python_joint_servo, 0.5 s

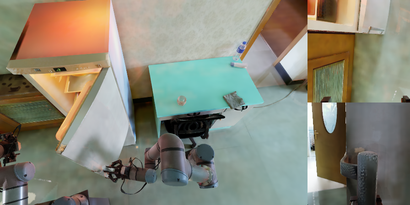R joints 161 -55 128 -240 -100 -177, 126 181 188, 48 84 -24, 87 -49 1, 24. L joints 82 -125 113 -103 -83 -89, 360 571 423, 46 8 -89, -89 12 -45, 87. Camera -138 -43 1331, 47 -17 -86, -35 -94 0
right.servo_j([2.811, -0.952, 2.232, -4.187, -1.753, -3.090])
right.gripper.move(0.024)
left.servo_j([1.440, -2.190, 1.965, -1.805, -1.445, -1.556])
left.gripper.move(0.087)

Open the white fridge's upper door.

right.servo_j([2.794, -0.997, 2.345, -4.257, -1.696, -3.103])
right.gripper.move(0.000)
left.servo_j([1.440, -2.188, 1.963, -1.804, -1.446, -1.661])
